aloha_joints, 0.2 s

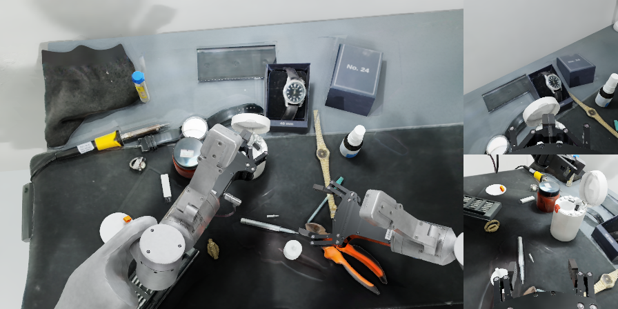R joints -29 38 7 -117 15 6 53, 319 -138 80, 42 82 -40, 90 -42 9, 70. L joints -15 29 47 -123 -43 38 27, 432 -30 153, 76 -53 -38, -57 -82 0, 0. Camera 113 21 1066, 31 -3 -95, -10 -100 0
[-0.254, 0.508, 0.821, -2.145, -0.745, 0.669, 0.472, 0.00, -0.505, 0.665, 0.114, -2.034, 0.270, 0.102, 0.932, 0.99]

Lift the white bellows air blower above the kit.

[-0.254, 0.508, 0.821, -2.145, -0.745, 0.669, 0.472, 0.00, -0.580, 0.777, 0.192, -2.030, 0.344, 0.063, 1.105, 1.00]
